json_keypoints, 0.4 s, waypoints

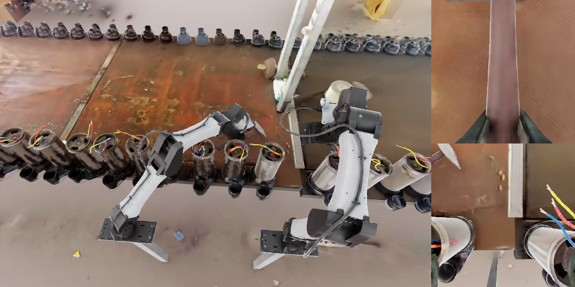R 278 -355 304, 47 0 -88, 1 -100 1, 98. L 440 -117 50, 32 -41 -86, -83 -56 -3, 20. Camera -182 -42 903, 56 4 -82, 7 -100 0
{"right": {"points": [222.1, -355.0, 409.5, 277.5, -296.4, 302.8, 279.1, -414.6, 304.3]}, "left": {"points": [402.3, -68.1, 153.0, 423.6, -128.7, 49.7, 456.8, -106.1, 51.1]}}

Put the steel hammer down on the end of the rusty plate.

{"left": {"points": [397.1, -84.4, 99.7, 416.2, -140.8, -5.0, 433.5, -130.8, -5.3]}}
